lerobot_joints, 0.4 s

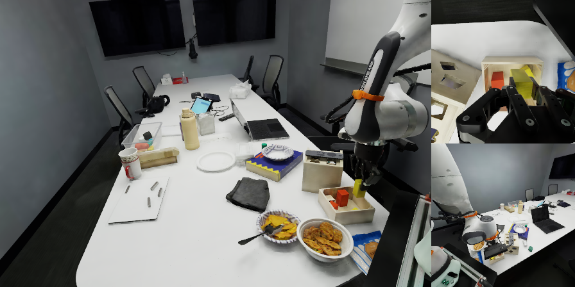R joints -42 7 1 -170 4 176 -91, 232 -211 120, -1 0 -100, -69 72 1, 28. Camera 109 562 630, 66 -62 -43, -72 -69 -10
{"j1.pos": -42.5, "j2.pos": 6.7, "j3.pos": 1.1, "j4.pos": -169.5, "j5.pos": 3.5, "j6.pos": 176.4, "j7.pos": -91.2, "grip.pos": 32}

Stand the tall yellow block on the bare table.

{"j1.pos": -41.8, "j2.pos": 5.8, "j3.pos": 0.8, "j4.pos": -169.8, "j5.pos": 3.6, "j6.pos": 175.6, "j7.pos": -90.3, "grip.pos": 1}
